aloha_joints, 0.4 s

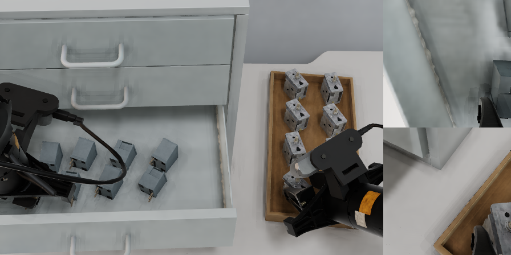R joints 6 124 -50 -39 -30 16, 430 -171 50, 62 42 -67, 55 -83 -1, 39. L joints -25 110 -71 7 47 -6, 376 196 132, 20 2 -98, -28 -96 -8, 31. Camera -1 -3 765, 60 -1 -80, -1 -100 1
[-0.433, 1.926, -1.233, 0.127, 0.812, -0.107, 0.31, 0.096, 2.156, -0.869, -0.674, -0.528, 0.279, 0.39]

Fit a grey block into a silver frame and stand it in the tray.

[-0.432, 1.926, -1.235, 0.122, 0.821, -0.106, 0.30, 0.101, 2.158, -0.871, -0.660, -0.537, 0.266, 0.38]
